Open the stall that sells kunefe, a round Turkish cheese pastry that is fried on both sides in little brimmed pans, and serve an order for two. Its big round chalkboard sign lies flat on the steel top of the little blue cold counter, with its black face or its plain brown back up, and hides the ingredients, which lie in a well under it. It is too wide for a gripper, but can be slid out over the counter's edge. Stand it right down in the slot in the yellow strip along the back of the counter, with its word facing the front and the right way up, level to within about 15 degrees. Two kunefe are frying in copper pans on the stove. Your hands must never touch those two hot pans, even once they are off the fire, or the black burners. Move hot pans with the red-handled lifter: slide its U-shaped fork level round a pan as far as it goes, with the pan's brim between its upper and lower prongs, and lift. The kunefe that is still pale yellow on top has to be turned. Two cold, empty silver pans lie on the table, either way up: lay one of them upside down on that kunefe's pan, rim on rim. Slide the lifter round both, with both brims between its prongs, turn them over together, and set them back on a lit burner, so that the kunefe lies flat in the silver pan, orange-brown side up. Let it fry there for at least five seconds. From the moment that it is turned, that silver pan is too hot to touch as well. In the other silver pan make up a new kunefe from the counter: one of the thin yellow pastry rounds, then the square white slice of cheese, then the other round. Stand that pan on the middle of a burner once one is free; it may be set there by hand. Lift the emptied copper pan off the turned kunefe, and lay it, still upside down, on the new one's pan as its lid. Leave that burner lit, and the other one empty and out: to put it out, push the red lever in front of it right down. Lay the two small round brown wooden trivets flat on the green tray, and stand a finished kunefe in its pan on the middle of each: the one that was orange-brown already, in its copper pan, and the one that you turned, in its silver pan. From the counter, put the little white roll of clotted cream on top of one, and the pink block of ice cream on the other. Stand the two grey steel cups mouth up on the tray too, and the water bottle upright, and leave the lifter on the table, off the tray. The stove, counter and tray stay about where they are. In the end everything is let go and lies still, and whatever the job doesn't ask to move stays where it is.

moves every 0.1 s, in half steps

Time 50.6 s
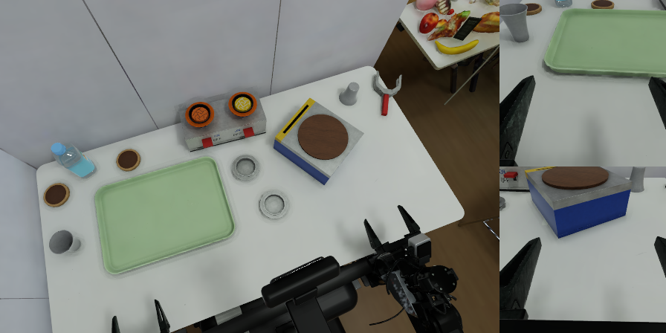C568 R587696290467506594594500533094 L432701234463513592593501538094

R497478508494500498460
R493456514491498497460
R486422533481498493460 L502504501
R480402548476498491460
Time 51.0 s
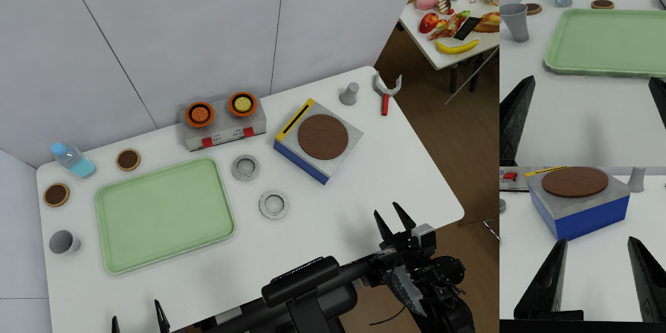C568 R586687293468515593594500533040 L432701234463513592593501538094

R477412557476500491460
R477434557479498492467
R472446575477498492484
R466442596474498490500
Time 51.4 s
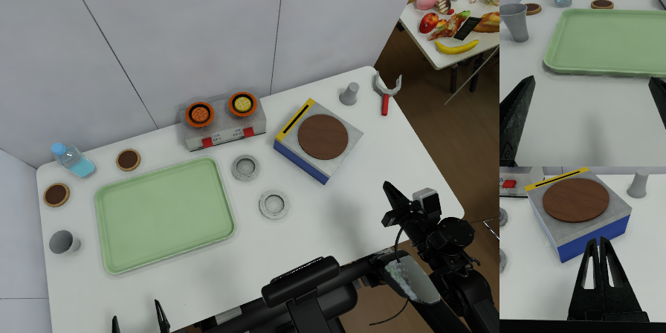C568 R582673305468530590594501533000 L432701234463513592593501537094

R471476613467494486500
R477512619460490481500
R489548628451488476500
R485562637448482474500
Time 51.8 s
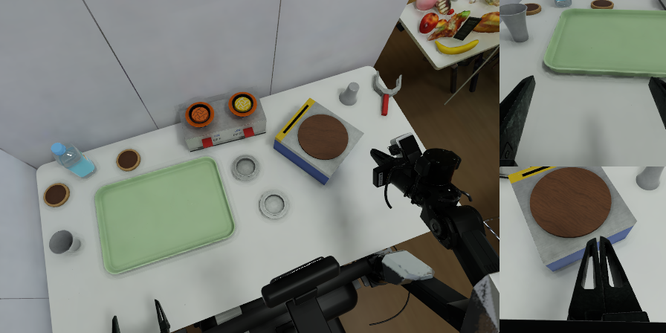C568 R578676327468557576591497541000 L432701234463513592593501537094

R490570643446482474500
R488572643445482475500
R489568634451484477500
R487564627455484479500
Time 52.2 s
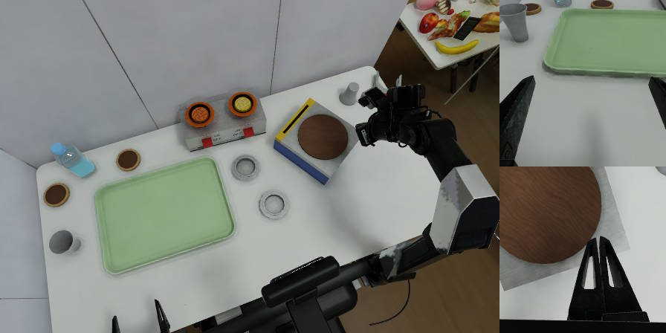C568 R576688351473584547585499552000 L432701234463513592593501537094

R491546595468488484500
R491534571476490489500
R494518540489494496500
R496508518
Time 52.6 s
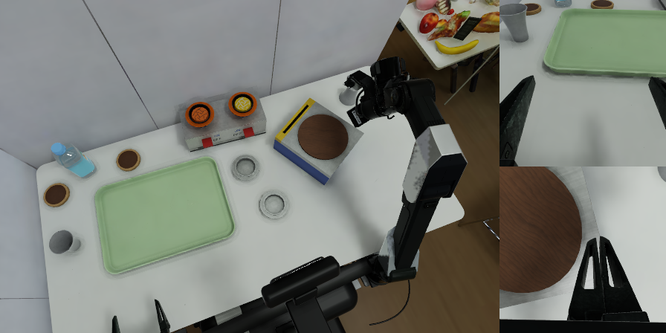C568 R575694362476591534583501555000 L432701234463513592593501537094

R497498503
R497494503
R497496501
hold
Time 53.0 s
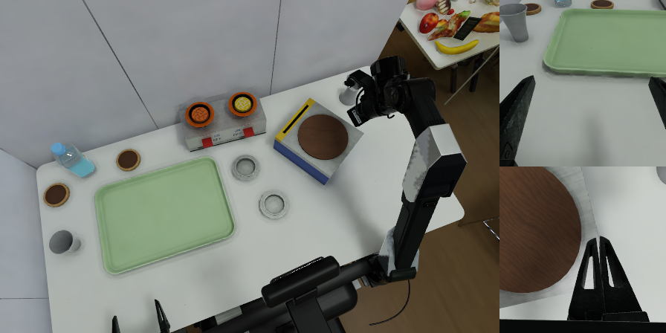C568 R575693362476591534583501556000 L432701234463513592593501537094

hold
hold
R498512499
R498526499
R498544495
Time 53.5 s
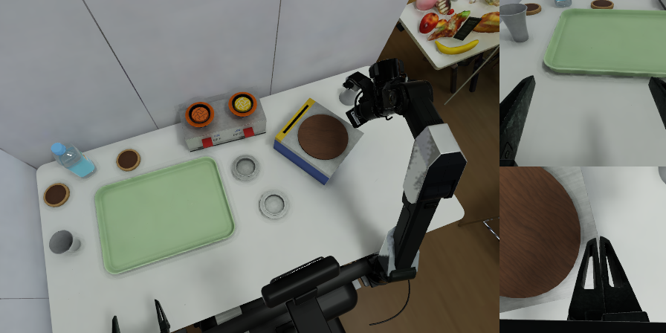C568 R575696363476591535583500556000 L432701234463513592593501537094

R498556493
R498548493
R500534494
R499514497
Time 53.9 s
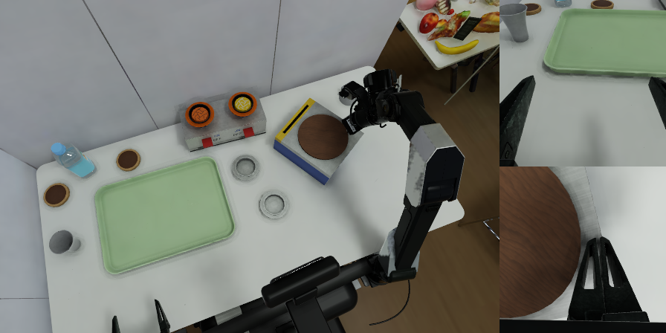C568 R575704362476591534583501556000 L432701234463513592593501537094

hold
hold
hold
R493498495
R488498493
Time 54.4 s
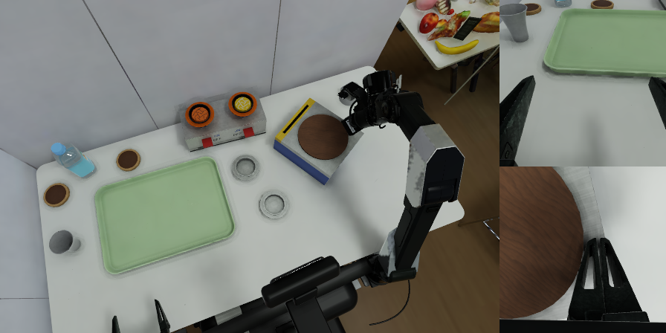C568 R574705361476591534582501557000 L432701234463513592593501537094

R477498487
R470498484
R465498480
R465498480
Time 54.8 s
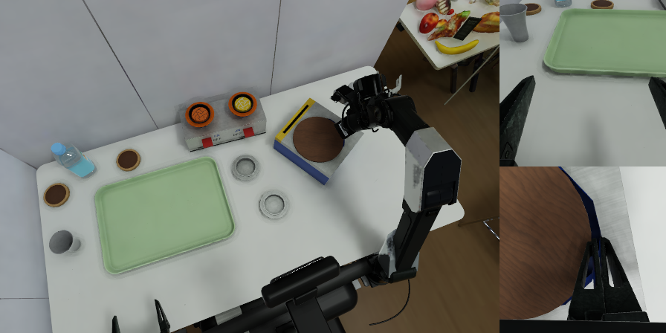C568 R569704359476591534583501557000 L432701234463513592593501537094

R465498480
R463498480
R463498480
R463500480
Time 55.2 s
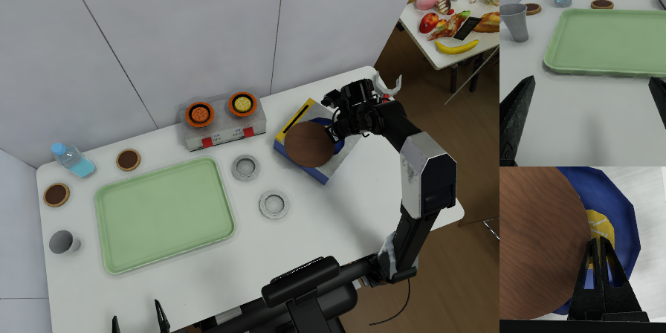C568 R562704355476591534583501556000 L432701234463513592593501537094

R475500487
R486498493
R498484499
R504470501
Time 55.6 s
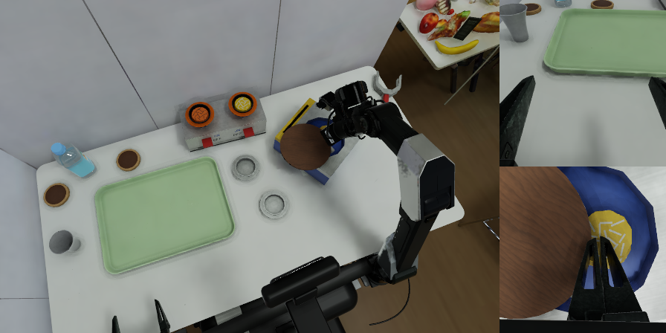C568 R559703353476591533582501557000 L432701234463513592593501537094

R504466506
R504470506
R503484503
R501496503
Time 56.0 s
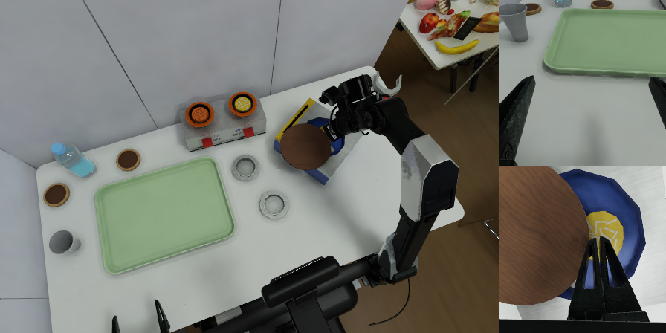C568 R559698354476591535582500557000 L432701234463513592593501537094

hold
hold
hold
hold
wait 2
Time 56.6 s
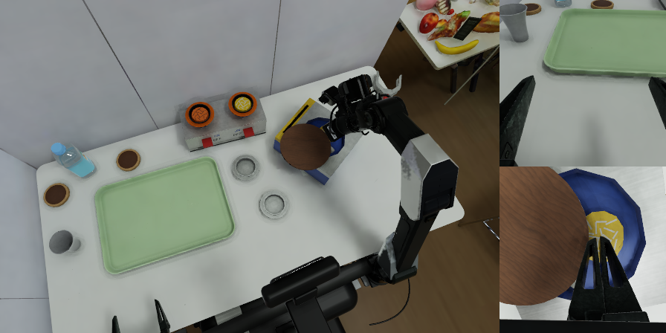C568 R559698354476591534582500557000 L432701234463513592593501537094

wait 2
R500494500501500498536
R500488500501498498536
R492488486513488488526
R485490471523478479506
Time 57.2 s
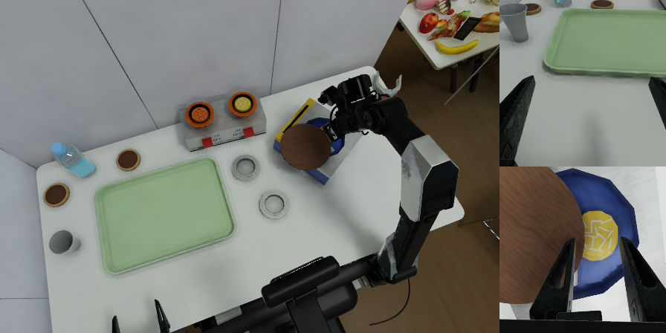C568 R559697353480591537580493560035 L432701234463513592593501537094

R471490445535472470500
R468486437545472465500
R464490425547470466500
R464494425547472466500
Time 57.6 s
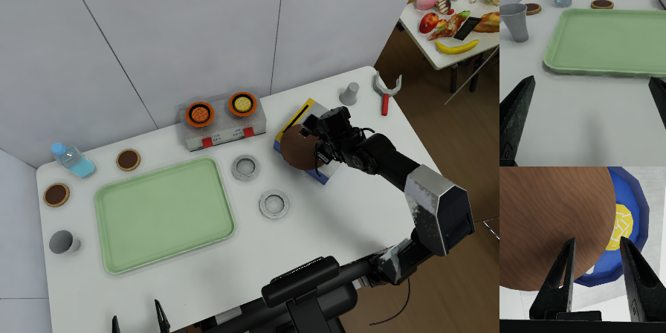C568 R554696343493579561561455565035 L432701234463513592593501537094

R464496425545472465500
R464498425546472464500
R466500425546472464500
R464500425545470465500
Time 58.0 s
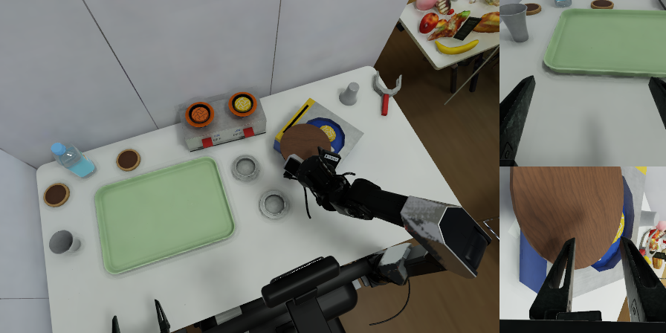C568 R547695330499556583533422554035 L432701234463513592593501537094

R465506427545472465500
R466510430545474465500
R473534441543480469500
R478558451539488474500
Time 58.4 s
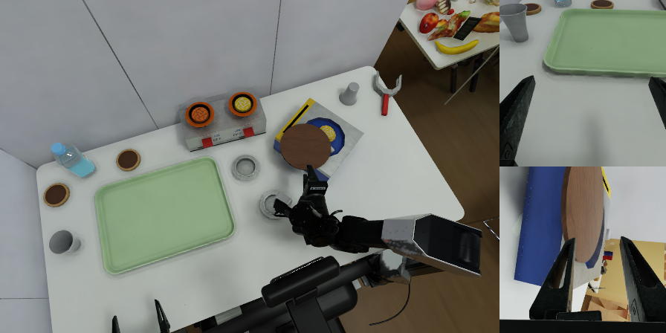C568 R540696319495528596508404528035 L432701234463513592593501537094

R488562476527494480500
R491552497518496485500
R499530508509500493500
R504516512
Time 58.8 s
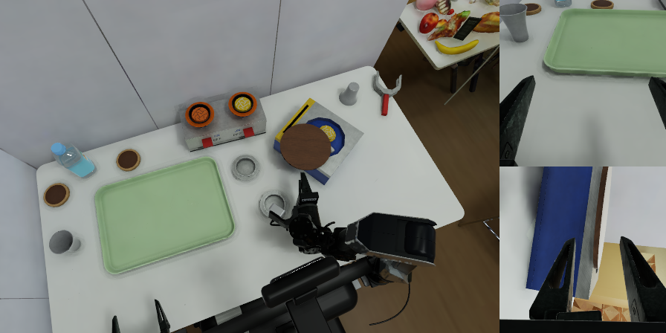C568 R538704318494518598499402518035 L432701234463513592593501537094

R504502508
hold
hold
hold
R501502513
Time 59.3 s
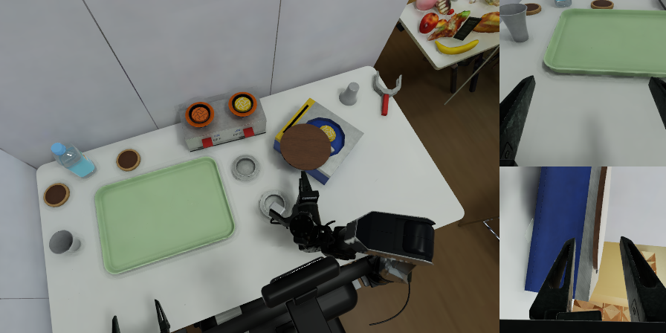C568 R538703319495518598500402518035 L432701234463513592593501537094

R503502527
R504502553
R502502569
R504502559
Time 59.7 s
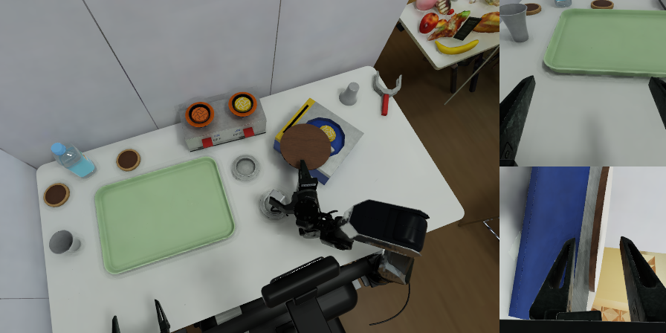C568 R539704329495518598499402518035 L432701234463513592593501537094

R500498540
R497498518
R499496508
hold
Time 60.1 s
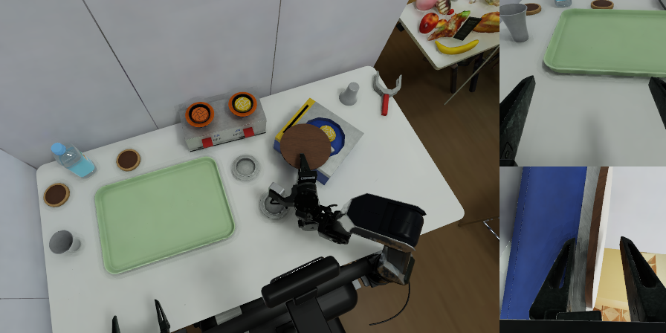C568 R539704332495518598499402518035 L432701234463513592593501537094

hold
R497498501502500501464
R499498502502500501464
R500500500500500500479
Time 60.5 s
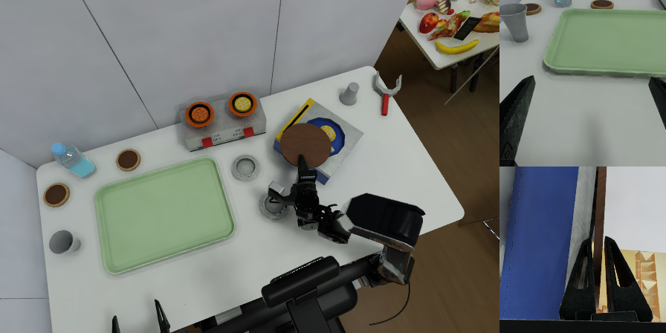C568 R539703333495516599501401516008 L432701234463513592593501537094

R501506498497498497492
R501510498497498497493
R501510498497500497493
R501510498
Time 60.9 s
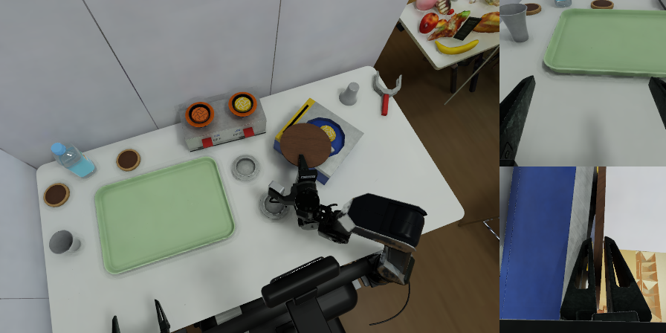C568 R539702333495516599501401516007 L432701234463513592593501537094

R501510498
R501508498
R501508498
R503508499
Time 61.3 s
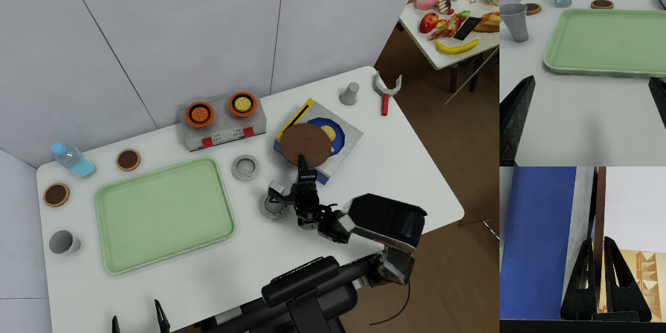C568 R538702333495516599501401516007 L432701234463513592593501537094

R503508499
R503508499
R501508498
R503508499
R503508499
R503508499
R503508499
R501508498
R500494496
R500482494
R497452486498496499493
R494426481499496504493
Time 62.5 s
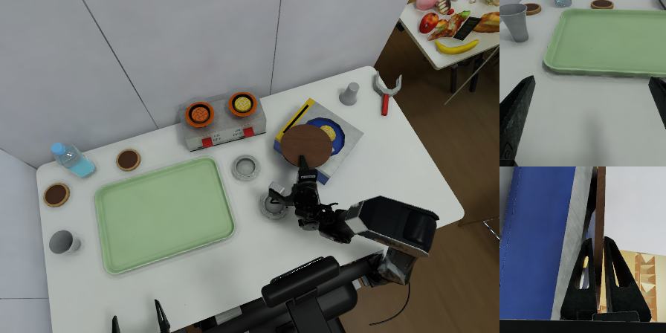C568 R539700331495520598496402520006 L432701234463513592593501537094

R469398474491484524493
R445382471485472541495
R430362470482466553495
R431352472482468560495
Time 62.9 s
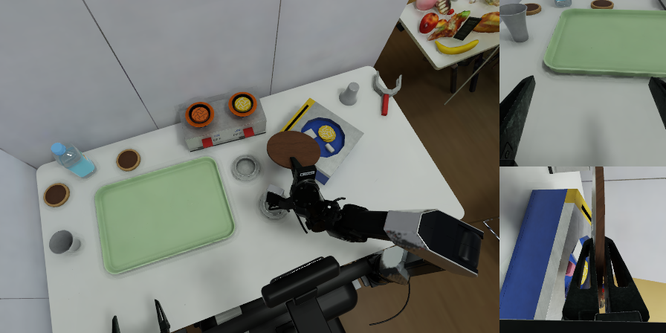C568 R528687325471535589508408539005 L432701234463513592593501537094

R430352470480468559495
R432354471480468559495
R431352472480466559495
R435352474481468557495
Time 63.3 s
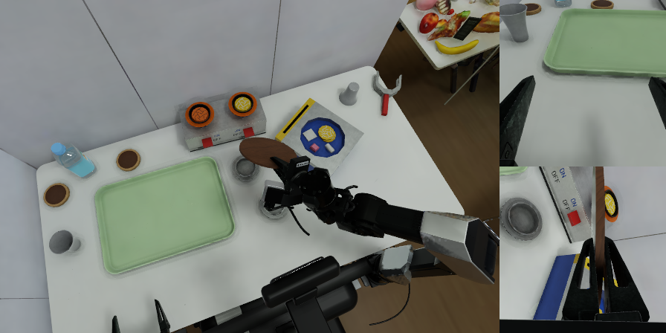C568 R514669317440540569521425563005 L432701234463513592593501537094

R442358478484472554495
R444364479485474552495
R459396489492482540495
R475418497500490530495
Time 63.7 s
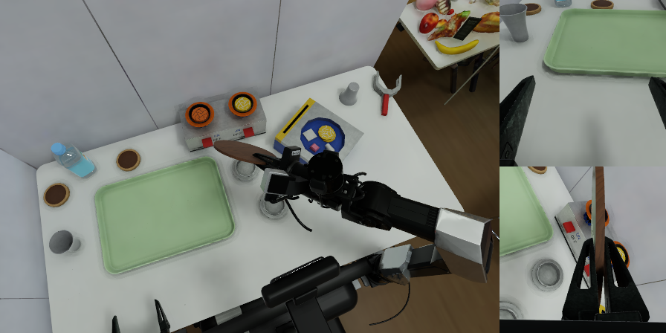C568 R504654312421533551525441576005 L432701234463513592593501537094

R490440503503496520495
R499450504507500515495
R502454505508504514495
R503456503508504514495
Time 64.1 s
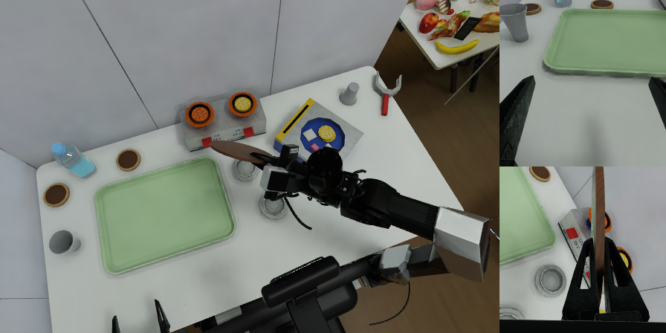C568 R503653312419532550525443578005 L432701234463513592593501537094

R503454503508502514495
R503454503508502512495
R503462503507502511495
R504476501505502508495
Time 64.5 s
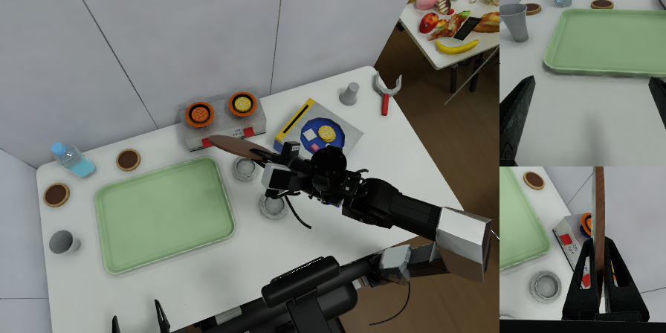C568 R503648313419527551529442576005 L432701234463513592593501537094

R504486500
R503496499
hold
hold
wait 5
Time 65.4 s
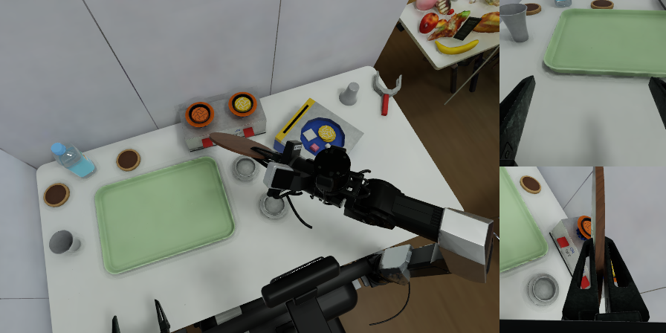C568 R503647313418525552530442575005 L432701234463513592593501537094

R501498496490494505495 L497478508496500499460
R505496493480488508495 L495458513491500497460
R512494490465480515495 L489422534481500493460
R516484485450474524495 L484400549476500491474
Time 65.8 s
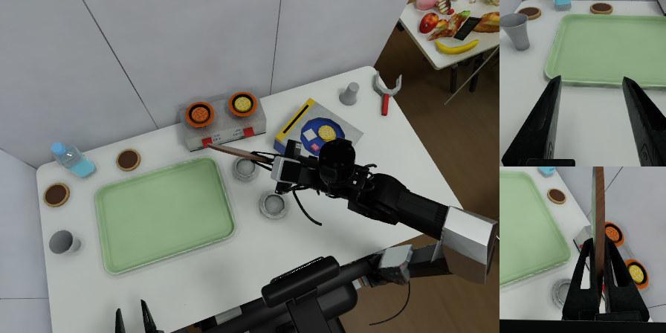C568 R503647310411527536524460589005 L431691237463519591593501537045

R521482484445472527495 L478412558476500491486
R521484484446472525495 L478438558477500492500
R520486486446470525495 L475448574476500489500
R518490485446470525495 L467444590476500489500
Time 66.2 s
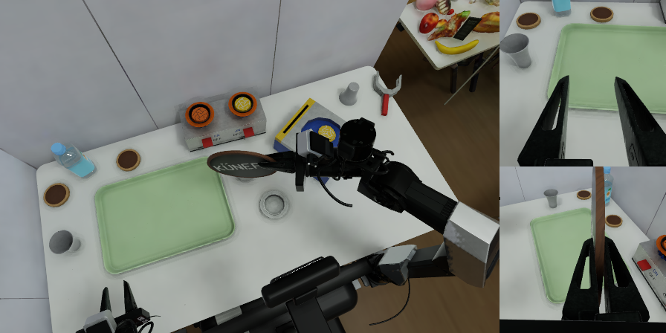C568 R507643305402517505506503600005 L427676249465532588593501537036

R518492487444472524495 L489448594482516485500
R518496485444470524495 L516460585489528479500
R518498487449472524495 L544466565499542474500
R514502490454474521495 L567464555507554470500
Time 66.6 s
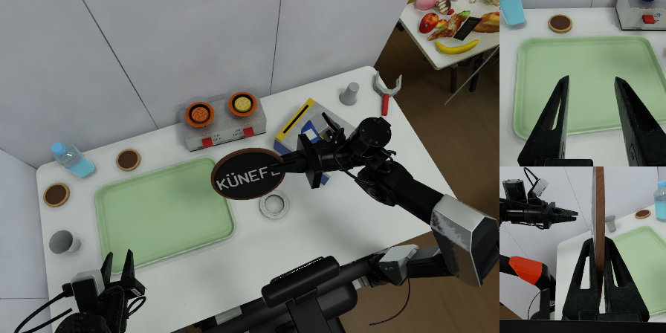C568 R511639301402495481481539590005 L434667264494538592598487512036

R506510496467482513495 L571466545509554469500
R502514501480488508495 L573466544510556467500
R499510502489494502495 L575466545512556468500
R499508504 L574468547511556470500
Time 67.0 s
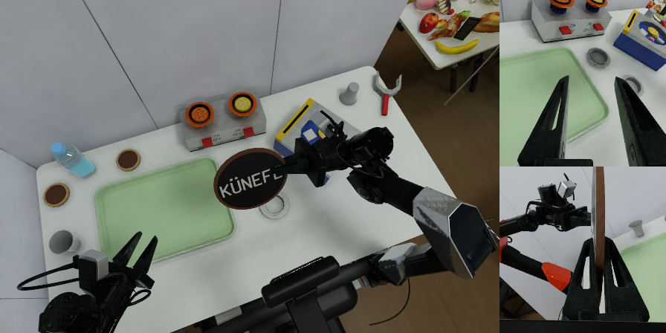C568 R511640300404487475472549582005 L449659271538526589590467472036

R499506504 L577468546511558470500
R499506504 L576470547509558469500
R499504504 L578472548509560469500
R499506504 L578474548509560469500
